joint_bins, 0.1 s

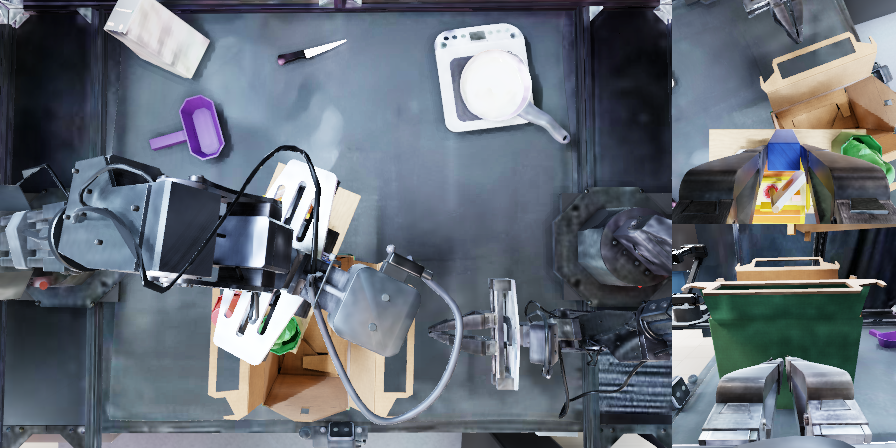R joints 46 -2 69 49 -74 -16, -121 -135 159, 0 100 -3, 100 0 -2, 0. L joints 3 18 -56 -10 110 19, -20 25 394, -14 -31 -94, -92 38 2, 22. Camera 2 4 852, 4 1 -100, 0 -100 -1

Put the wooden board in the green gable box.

128 128 128 128 128 128 0 122 129 128 131 127 118 0
